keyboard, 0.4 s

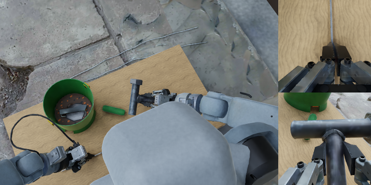R 9 1245 462, -83 49 28, 9 -36 93, 25. L -176 1321 256, 59 77 27, 43 -2 -90, 2. Camera 1481, 0 93 37, 100 0 0

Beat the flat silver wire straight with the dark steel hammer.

R> d29 f22 w45 k18 e11 l3 x25 L> x2
